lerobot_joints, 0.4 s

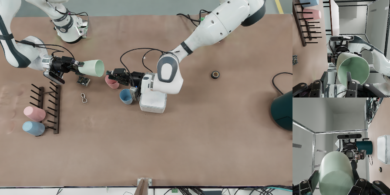R joints -1 6 -2 -151 105 84 -67, 443 -270 307, 23 96 17, 4 17 -99, 64. L joints -14 48 -39 -88 -86 132 45, 470 -157 290, -22 -97 -5, -1 -5 100, 36. Camera 873 34 1054, -35 -1 -94, 0 100 -2
{"right_j1.pos": -1.0, "right_j2.pos": 6.1, "right_j3.pos": -1.8, "right_j4.pos": -150.8, "right_j5.pos": 105.2, "right_j6.pos": 84.2, "right_j7.pos": -67.3, "right_grip.pos": 76, "left_j1.pos": -14.1, "left_j2.pos": 47.9, "left_j3.pos": -39.2, "left_j4.pos": -87.6, "left_j5.pos": -86.1, "left_j6.pos": 132.1, "left_j7.pos": 44.5, "left_grip.pos": 42}

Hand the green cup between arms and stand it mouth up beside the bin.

{"right_j1.pos": -1.4, "right_j2.pos": 5.4, "right_j3.pos": -1.5, "right_j4.pos": -151.0, "right_j5.pos": 105.1, "right_j6.pos": 84.5, "right_j7.pos": -66.9, "right_grip.pos": 30, "left_j1.pos": -14.1, "left_j2.pos": 47.9, "left_j3.pos": -39.2, "left_j4.pos": -87.6, "left_j5.pos": -86.1, "left_j6.pos": 132.1, "left_j7.pos": 44.5, "left_grip.pos": 43}
